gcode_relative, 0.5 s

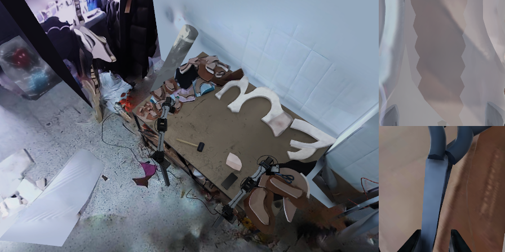R 588 -538 47, 31 -65 -69, -88 -46 5, 22. L 484 691 32, 33 10 -94, 29 -96 0, 67. Camera -509 -392 2525, 35 29 -89, 64 -77 0

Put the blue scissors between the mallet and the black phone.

T1 G91 G1 X-18.3 Y23.4 Z64.6 A-1.2 B-0.3 C8.1 S11.7
T2 G91 G1 X-5.6 Y-4.6 Z34.7 A0.5 B-2.7 C-0.1 S56.8
